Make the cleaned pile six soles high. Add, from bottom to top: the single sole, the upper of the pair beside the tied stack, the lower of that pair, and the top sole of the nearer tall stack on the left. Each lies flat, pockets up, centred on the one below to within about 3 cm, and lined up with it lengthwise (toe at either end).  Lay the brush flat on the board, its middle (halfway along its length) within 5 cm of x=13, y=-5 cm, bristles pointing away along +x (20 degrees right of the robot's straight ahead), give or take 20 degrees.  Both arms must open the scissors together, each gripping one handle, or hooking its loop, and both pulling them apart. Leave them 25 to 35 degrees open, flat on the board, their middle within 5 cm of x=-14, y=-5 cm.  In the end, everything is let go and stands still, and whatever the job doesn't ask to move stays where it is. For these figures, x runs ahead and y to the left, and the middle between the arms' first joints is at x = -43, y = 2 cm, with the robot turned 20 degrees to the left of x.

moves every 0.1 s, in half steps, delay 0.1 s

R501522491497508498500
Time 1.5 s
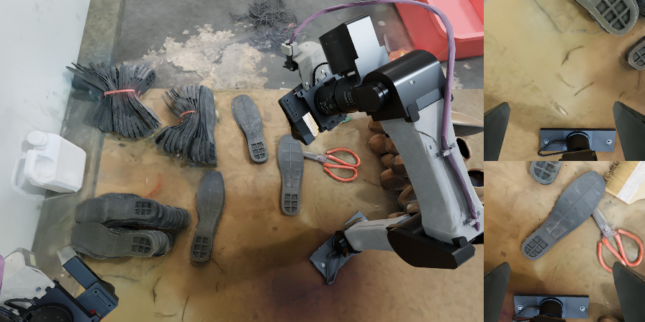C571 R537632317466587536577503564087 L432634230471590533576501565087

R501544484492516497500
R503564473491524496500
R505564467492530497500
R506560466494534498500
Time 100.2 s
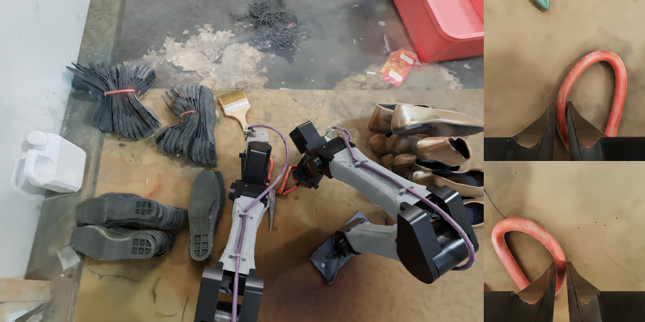C571 R547703301505598518580506441009 L513703314508576564600494495009

L488492492501494503492
L491492496
L494494498
L496494499
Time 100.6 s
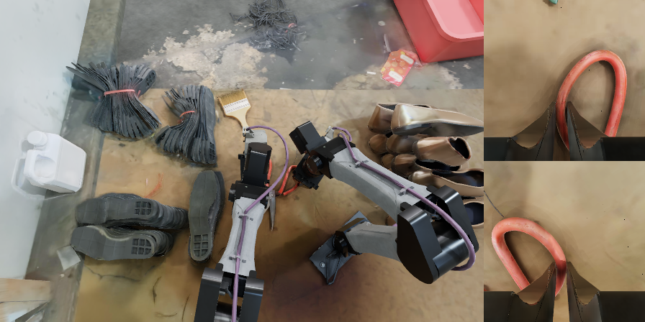C571 R546703301505598517580506441009 L512703313506576564600494498009

L496492499
L496494499
R502500501501498498526 L496494499501500503526
R502500501501498498526 L496494499501500503526
R502500501501500498519 L494492501502502501519
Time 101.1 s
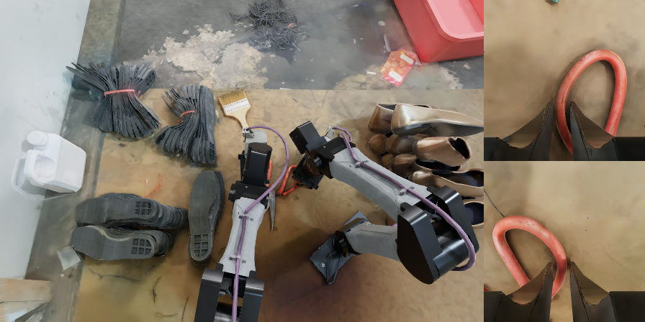C571 R546703301505598517580507441023 L512703313505577564600495499024

L496494502
L496494502
R502504501 L498494503
R502486501 L498472503
R503468499 L498452503
R498432506 L498410503
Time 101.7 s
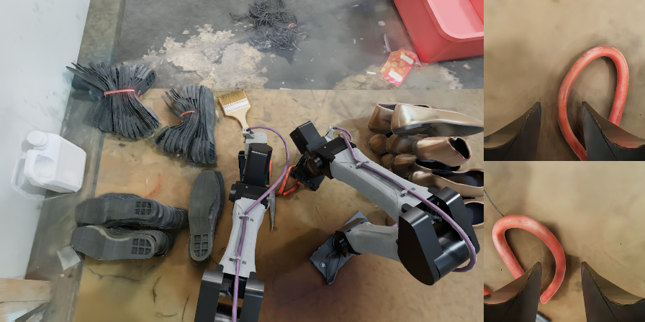C571 R547702300506599516580505441033 L511703311504578562600496499034

R491402521506500502500 L502366516509502497500
R501390524509500504525 L501332510518502495528
R502426523509500504525 L503350524526502493528
R515430517508498503514 L498354506524502492515
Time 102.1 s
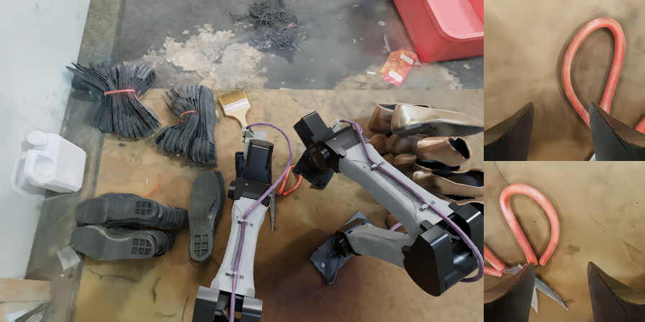C571 R548689299506599516580505440051 L510693306502582557600498499053

R522442510502498501517 L496386495518502495513
R523440513505496503516 L496398488515502495513
R510460514505494503509 L499416504516502494508
R501478510503494502500 L501438510513502494500
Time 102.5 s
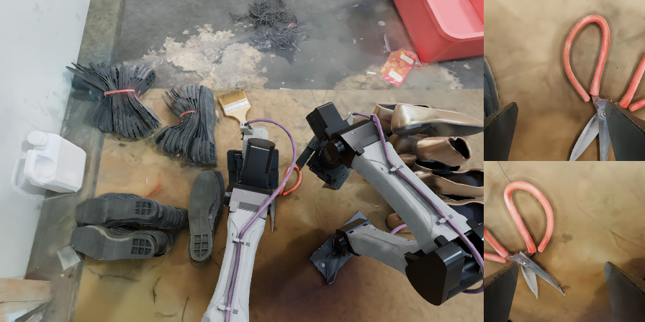C571 R552680300507598517579505439073 L509680303503580560600497499074

R496488509 L503456517512504496500
R496490509 L505460518512504496500
R496490509 L504460519512504496500
R496490509 L502460518512502496500
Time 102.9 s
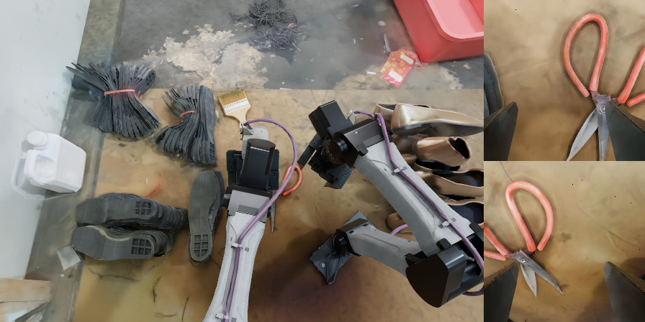C571 R552679300506598517580505440073 L509678302503580560600497499074

R496490509 L504460519511502495500
R496490509 L505460518512502496500
R496494507 L504460519512502496500
R496498502 L504460519512502496500
L503460521513502494500
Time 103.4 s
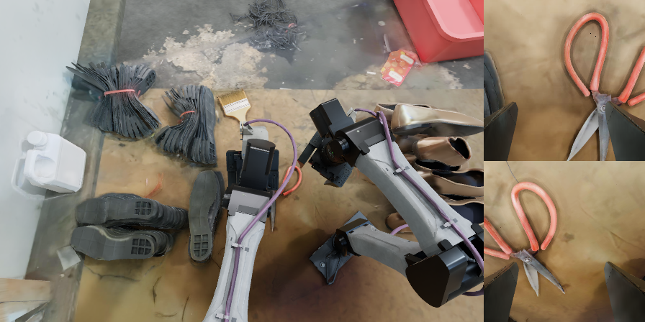C571 R552678301506598519580507441073 L509679302502580560600498499074

L503460521513502494500
L504460519512502493500
L504460519512504493500
L506460520513504494500
L507460519513504494500
L507460519512504493500
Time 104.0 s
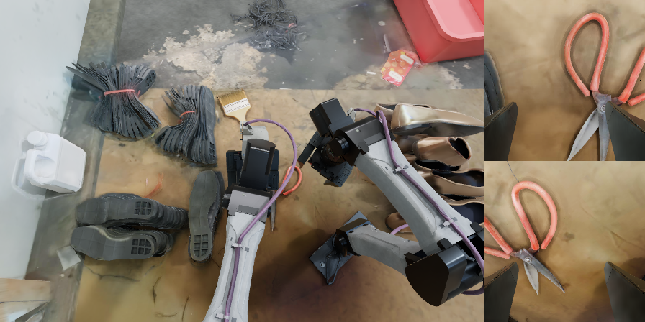C571 R552678301505598518580507441073 L509679302502580560600498499074

L507460519511504495500
L508460520513504494500
L508458520513504494500
L507458519513504494500
L506458520513504494500
L506460520513504494500
L506460520513504494500
L507460519513504494500
L506460520513504494500
L506460520513504494500
L507458519513504494500
L507460519513504494500
L507460519513504494500
L506460520513504494500
L506460520513504494500
L506460520513504494500
L507460519513504494500
L507460519513504494500
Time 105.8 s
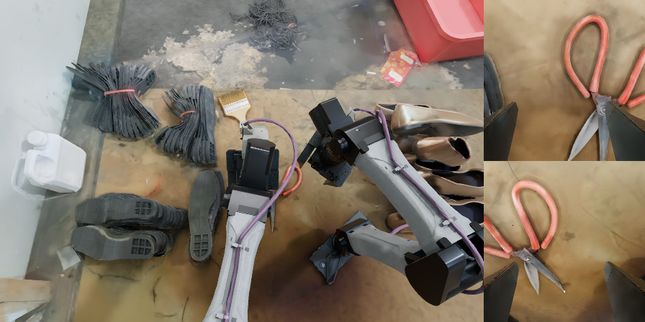C571 R552678301505598518580507441073 L509678302503579561600498499074

done
